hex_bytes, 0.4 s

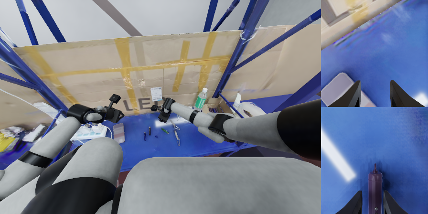R 9 632 469, -23 97 10, 42 0 91, 19. L -245 477 395, 28 77 58, 91 -1 -42, 27. Base. Camera 652, 0 72 70, 100 1 0

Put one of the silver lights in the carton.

83380A7E67F58147E1C77800800800800800800B63800800800
